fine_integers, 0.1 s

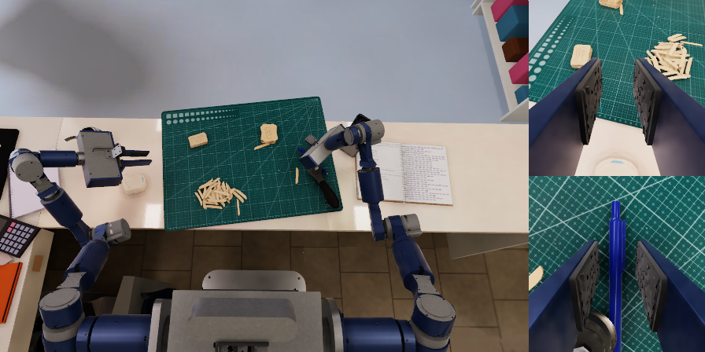R 558 -187 24, 24 24 -94, 71 -70 0, 25. L 470 327 169, 28 -74 -61, -93 -36 0, 22. Camera 70 -22 1127, 34 -1 -94, 1 -100 2
55795,-18705,2448,-27371,-11519,-4823,2537,47029,32657,16894,20165,-13856,9852,2184

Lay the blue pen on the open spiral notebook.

55712,-18700,2149,-27396,-11562,-4715,2473,46925,33047,16679,20228,-13868,9767,2028
